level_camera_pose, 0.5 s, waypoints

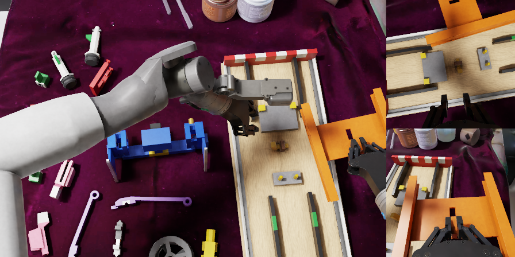R 333 987 297, -19 49 85, 98 0 22, 9. L 122 974 340, 53 85 0, 0 0 -100, 27. Camera 1113, 0 95 32, 100 0 0
R583747324481549585598500522009 L530744335553585500500500400027

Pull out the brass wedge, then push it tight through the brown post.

R592750324492550586600500509000 L537756330551586505508500400027
